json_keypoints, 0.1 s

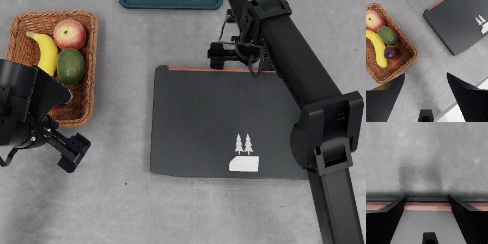R 521 -159 21, 19 2 -98, -2 -100 -2, 84. L 292 194 172, 34 -25 -91, -61 -79 -2, 87. Camera -3 -4 848, 42 -2 -91, -1 -100 1
{"right": {"points": [498.8, -161.6, 138.4, 522.1, -107.5, 21.7, 520.2, -211.5, 19.4]}, "left": {"points": [250.9, 223.8, 281.1, 259.3, 152.1, 171.4, 324.5, 236.8, 173.0]}}

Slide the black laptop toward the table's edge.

{"right": {"points": [451.7, -157.1, 121.0, 446.3, -104.9, 1.3, 447.6, -208.8, 1.0]}, "left": {"points": [223.0, 215.6, 279.4, 221.7, 143.0, 169.7, 296.7, 220.1, 170.6]}}
